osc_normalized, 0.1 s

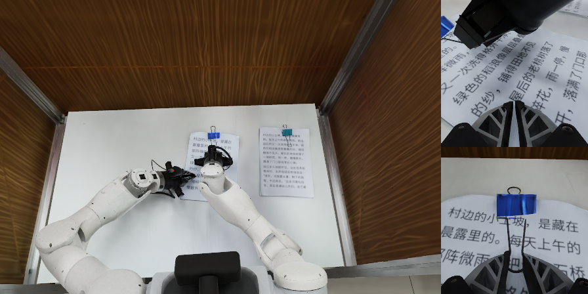R 531 -18 14, 73 -3 -68, -3 -100 1, 13. L 435 73 11, 26 -74 -62, -94 -34 1, 3. Camera 34 -26 1227, 40 -2 -92, -5 -100 -1

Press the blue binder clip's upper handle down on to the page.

[-0.038, 0.007, 0.093, 0.010, -0.043, 0.015, -0.33, -0.020, 0.044, 0.111, -0.005, -0.003, -0.016, -0.07]
